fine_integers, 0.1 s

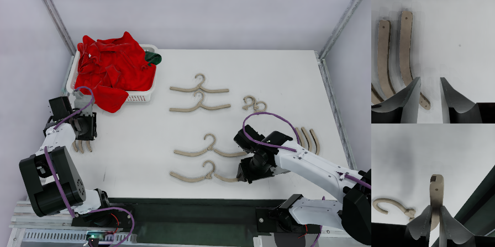R 128 -158 58, 0 1 -100, -97 -24 0, 11. L 293 392 50, 57 -6 -82, -9 -100 2, 25. Camera -156 15 947, 48 2 -87, 3 -100 -1
12787,-15771,5837,-24687,19260,97,1082,29312,39219,5010,29550,-1184,9208,2463

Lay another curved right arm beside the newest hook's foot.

12651,-15878,5832,-24924,19122,38,0,31648,40733,6398,28772,-2518,10692,2352
